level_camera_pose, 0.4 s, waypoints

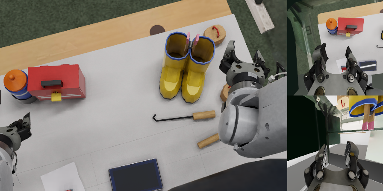R 230 790 325, 15 53 83, -98 -2 19, 59. L -301 827 171, -9 77 63, 99 0 14, 59. Camera 1048, 0 96 27, 100 0 0
R558698331515553583402498519059 L425707293491577563599500514059

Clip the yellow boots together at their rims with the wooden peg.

R558696330517552584402500520059
